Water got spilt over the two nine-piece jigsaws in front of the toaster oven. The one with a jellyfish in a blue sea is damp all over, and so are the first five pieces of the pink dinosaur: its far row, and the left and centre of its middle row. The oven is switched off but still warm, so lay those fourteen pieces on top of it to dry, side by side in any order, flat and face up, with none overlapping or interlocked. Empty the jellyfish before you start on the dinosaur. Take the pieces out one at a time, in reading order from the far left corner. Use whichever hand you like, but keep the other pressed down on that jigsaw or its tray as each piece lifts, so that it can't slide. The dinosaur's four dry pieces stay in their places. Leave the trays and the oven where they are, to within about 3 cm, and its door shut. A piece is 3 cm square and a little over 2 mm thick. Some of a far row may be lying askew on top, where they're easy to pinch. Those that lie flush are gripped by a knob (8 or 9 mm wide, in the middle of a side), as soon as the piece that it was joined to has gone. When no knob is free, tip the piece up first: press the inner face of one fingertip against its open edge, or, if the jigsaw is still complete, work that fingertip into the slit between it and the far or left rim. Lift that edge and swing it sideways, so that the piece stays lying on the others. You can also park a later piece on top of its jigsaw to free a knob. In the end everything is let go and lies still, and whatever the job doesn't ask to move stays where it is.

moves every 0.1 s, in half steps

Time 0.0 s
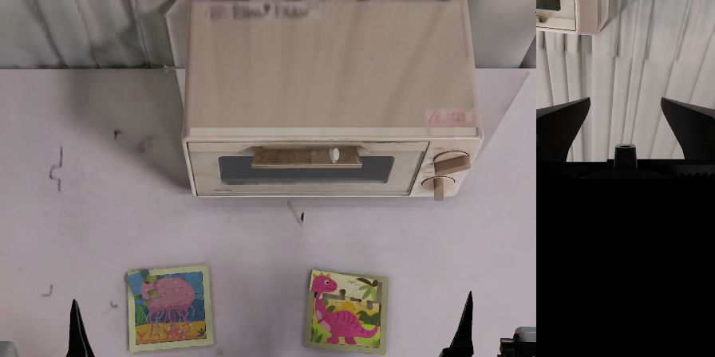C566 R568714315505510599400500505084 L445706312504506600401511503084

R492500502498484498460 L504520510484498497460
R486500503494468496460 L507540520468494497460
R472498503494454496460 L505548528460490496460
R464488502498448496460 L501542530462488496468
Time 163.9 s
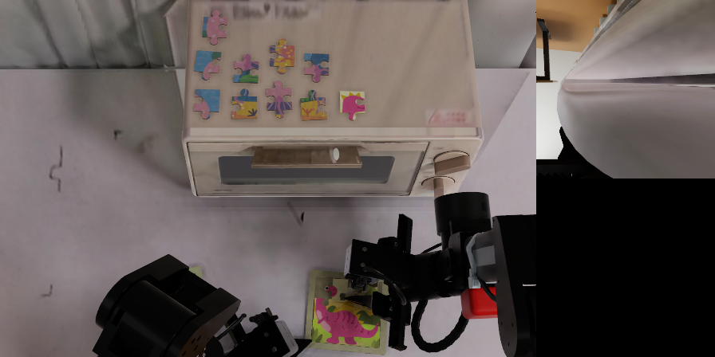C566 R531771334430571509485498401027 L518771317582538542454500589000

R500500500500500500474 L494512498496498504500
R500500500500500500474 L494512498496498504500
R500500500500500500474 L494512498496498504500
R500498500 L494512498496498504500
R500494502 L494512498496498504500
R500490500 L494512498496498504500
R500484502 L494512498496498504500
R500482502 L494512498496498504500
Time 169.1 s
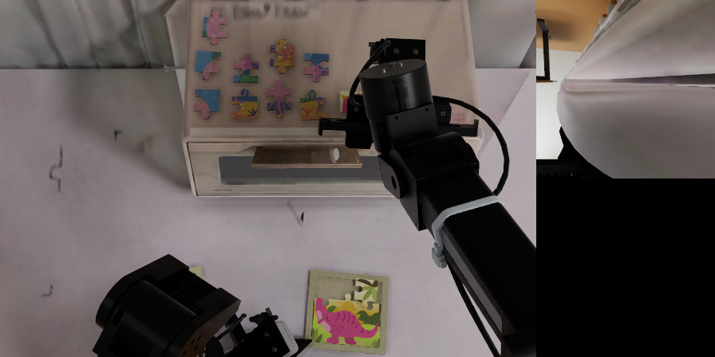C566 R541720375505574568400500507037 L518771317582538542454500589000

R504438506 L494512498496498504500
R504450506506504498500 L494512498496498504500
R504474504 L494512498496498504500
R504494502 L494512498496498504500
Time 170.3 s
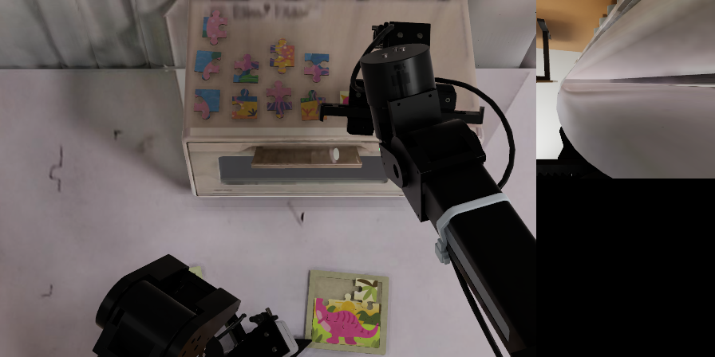C566 R542713375506572569400501508037 L518771317582538542454500589000

L494512498496498504500
L494512498496498504500
L494512498496498504500
R499500470496500502483 L494512498496498504500
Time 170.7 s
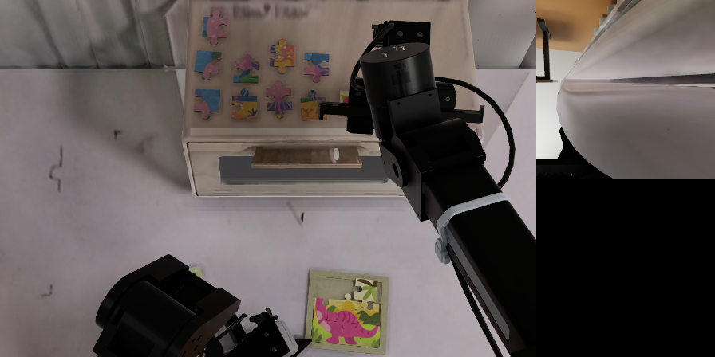C566 R542713375506572569400501508034 L518771317582538542454500589000

R497500440494500502483 L494512498496498504500
R493500422492500502490 L494512498496498504500
R493512422490502500500 L494512498496498504500
R497526422488502499500 L494512498496498504500
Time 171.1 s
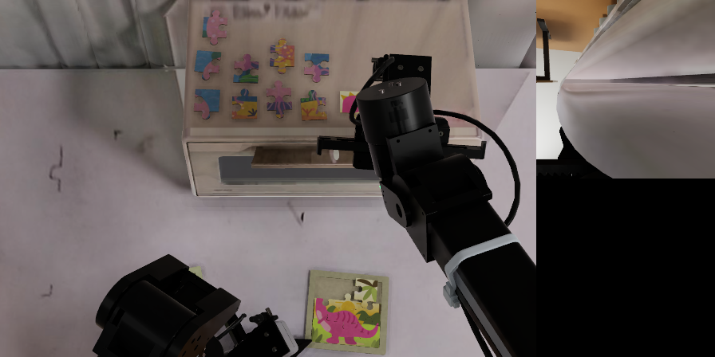C566 R540713362506574567400500509021 L518771317582538542454500589000

R497534424488502499500 L494512498496498504500
R497544434490502502500 L494512498496498504500
R497554442490504502500 L494512498496498504500
R496558450490504502500 L494512498496498504500
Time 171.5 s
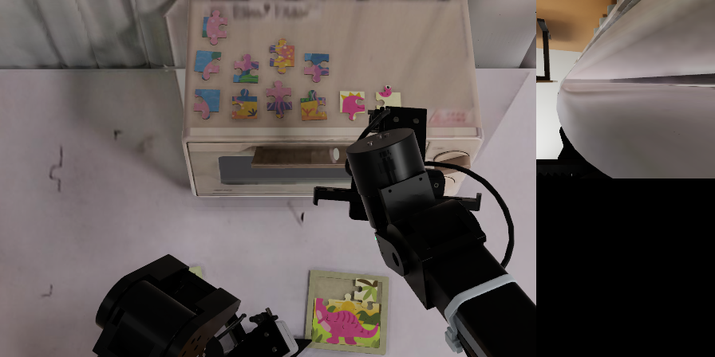C566 R539721350506579561400500510021 L518771317582538542454500589000

R496562458492502500500 L494512498496498504500
R496566464494502500500 L494512498496498504500
R496568466494502502500 L494512498496498504500
R496568466494502502500 L494512498496498504500
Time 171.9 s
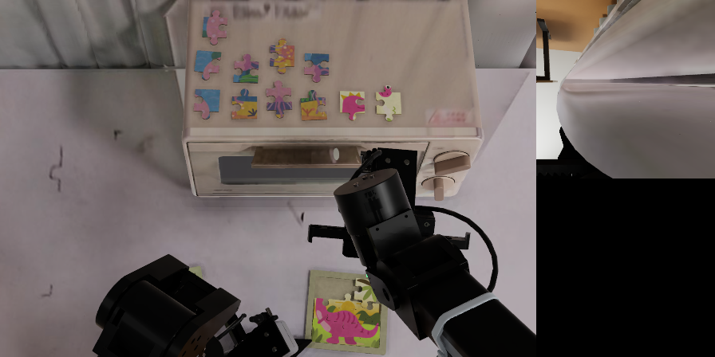C566 R538734343507582557401501511021 L518771317582538542454500589000

R496570466494502502500 L494512498496498504500
R495568468494502502500 L494512498496498504500
R497570468494502502500 L494512498496498504500
R495570468494502500500 L494512498496498504500
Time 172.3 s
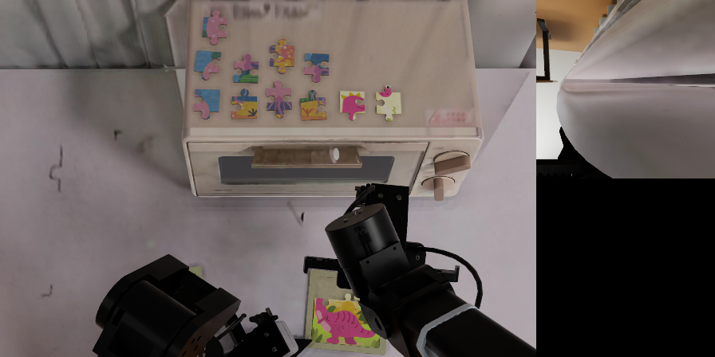C566 R537747337507584554401500512021 L518771317582538542454500589000

R496570466492502500500 L494512498496498504500
R498568466492502502500 L494512498496498504500
R499562468494504502500 L494512498496498504500
R497554472 L494512498496498504500
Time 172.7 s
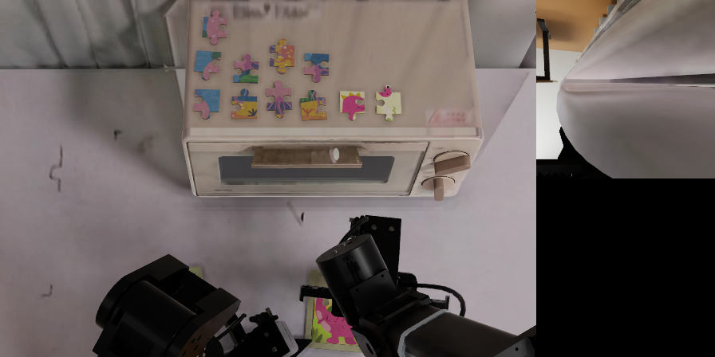C566 R537759332507587550401501513021 L518771317582538542454500589000

R497544476496502502500 L494512498496498504500
R501526484 L494512498496498504500
R502524490 L494512498496498504500
R502526492 L494512498496498504500
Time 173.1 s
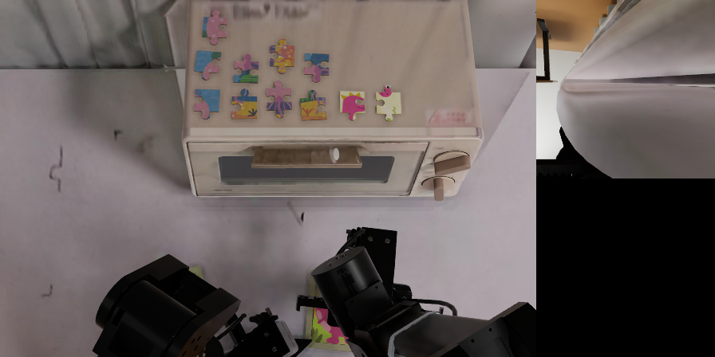C566 R536764331507587549401500514021 L518771317582538542454500589000

R504528490 L494512498496498504500
R504522492 L494512498496498504500
R504520492 L494512498496498504500
R504520490 L494512498496498504500
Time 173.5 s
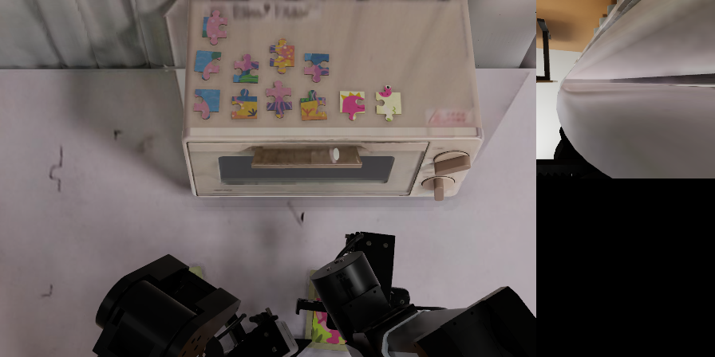C566 R536768331506587549401500514021 L518771317582538542454500589000

R504520490 L494512498496498504500
R504518490 L494512498496498504500
R504512490 L494512498496498504500
R504508490 L494512498496498504500
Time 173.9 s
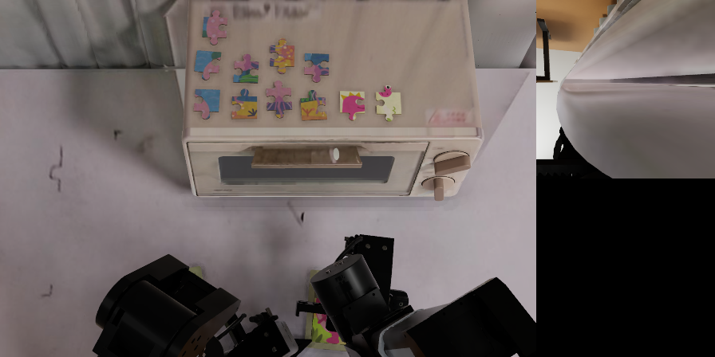C566 R536770331506587549401499514021 L518771317582538542454500589000

R505506488 L494512498496498504500
R507506488 L494512498496498504500
R507504488 L494512498496498504500
R505504488 L494512498496498504500
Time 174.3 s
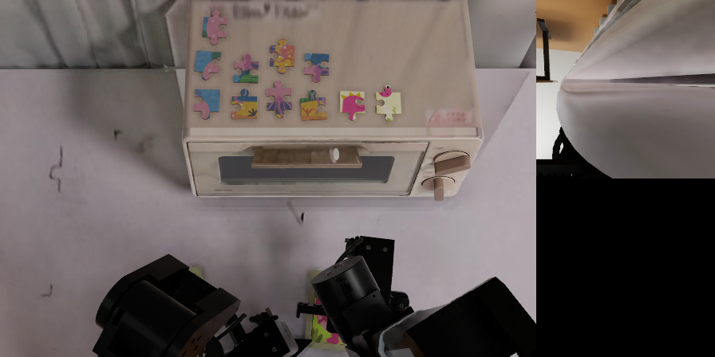C566 R536771330507587549401500514021 L518771317582538542454500589000

R504504492 L494512498496498504500
R502502496 L494512498496498504500
L494512498496498504500
L494512498496498504500
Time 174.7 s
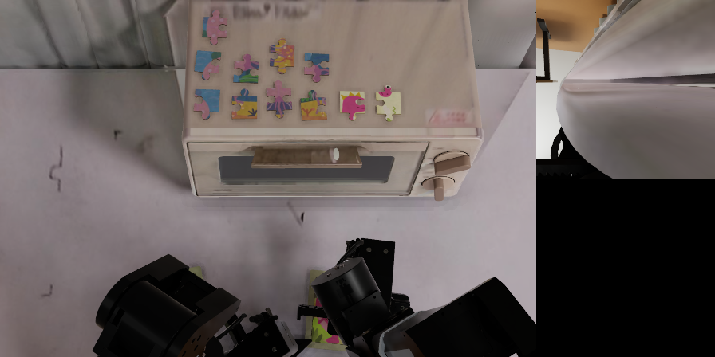C566 R536771330507587548401500514021 L518771317582538542454500589000

L494512498496498504500
L494512498496498504500
R500500500500500500480 L494512498496498504500
R500500498500500500480 L494512498496498504500
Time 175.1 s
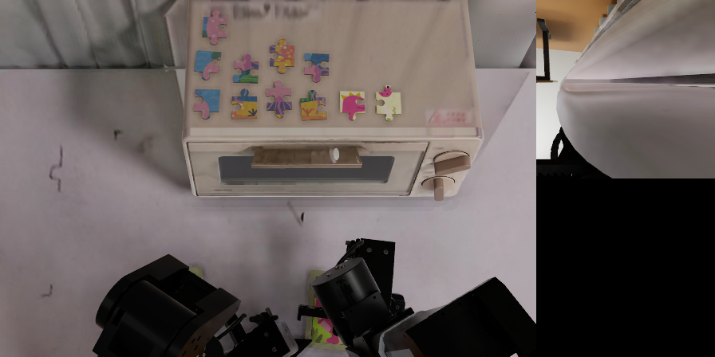C566 R537771330507587548401500514007 L518771317582538542454500589000

R500498500500500500492 L494512498496498504500
R498496502500500500495 L494512498496498504500
R498486504500500500495 L494512498496498504500
R498478504500500500495 L494512498496498504500
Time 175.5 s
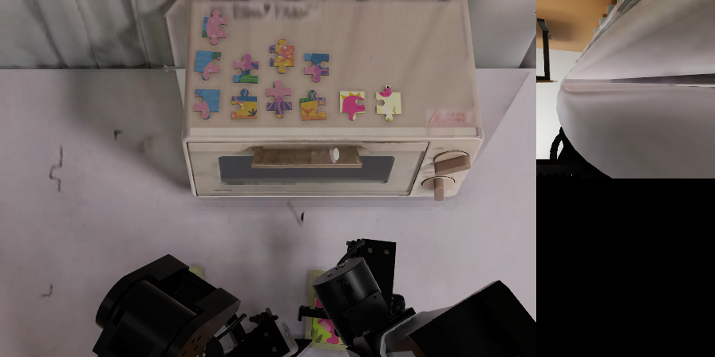C566 R537770329507588548401501514006 L518771317582538542454500589000

R498482506 L494512498496498504500
R498492502 L494512498496498504500
L494512498496498504500
R498498504 L494512498496498504500
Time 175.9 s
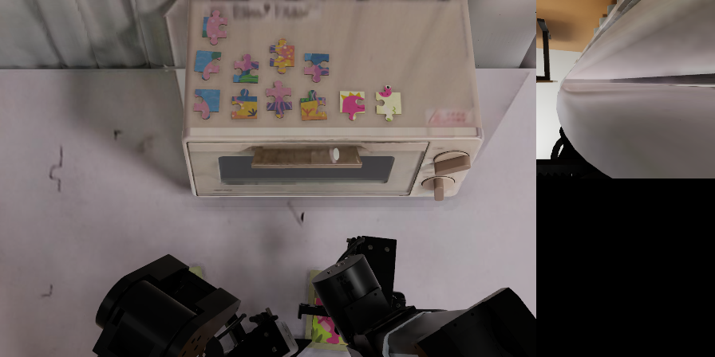C566 R537768329507588548401501514006 L518771317582538542454500589000

R498498504 L494512498496498504500
R498498504 L494512498496498504500
R498498504 L494512498496498504500
R498498504 L494512498496498504500
L494512498496498504500
L494512498496498504500
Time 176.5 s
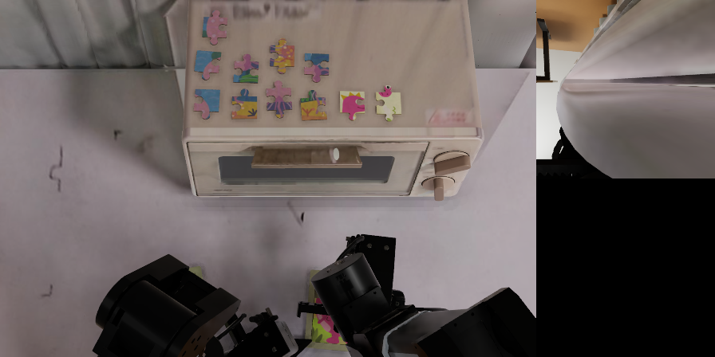C566 R536768330507587548401501514006 L518771317582538542454500589000

L494512498496498504500
L494512498496498504500
R500476500 L494512498496498504500
R500452500 L494512498496498504500
R511422519500496500495 L494512498496498504500
R523410533 L494512498496498504500
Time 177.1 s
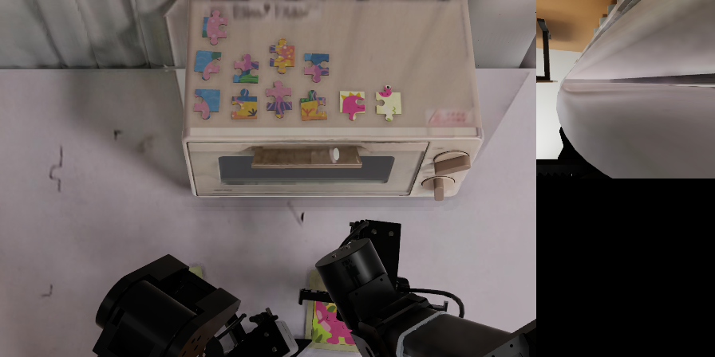C566 R537757333506587549401499514006 L518771317582538542454500589000

R528404543498494498495 L494512498496498504500
R526406541496490498495 L494512498496498504500
R528406539494490498495 L494512498496498504500
R528404539494490498495 L494512498496498504500
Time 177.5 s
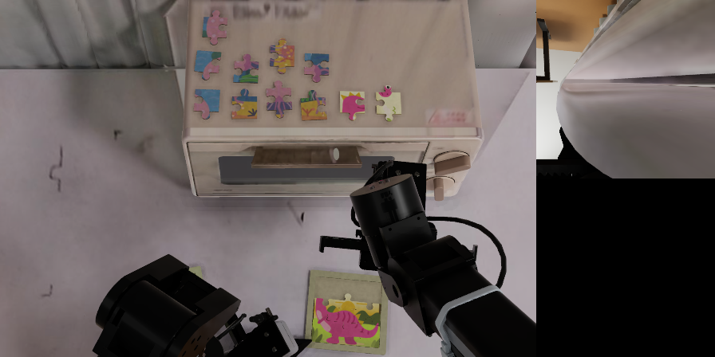C566 R542738343505587550401499511006 L518771317582538542454500589000

R526404539496490498495 L494512498496498504500
R524404539496490498495 L494512498496498504500
R524412545496490498495 L494512498496498504500
R526422551496490498495 L494512498496498504500
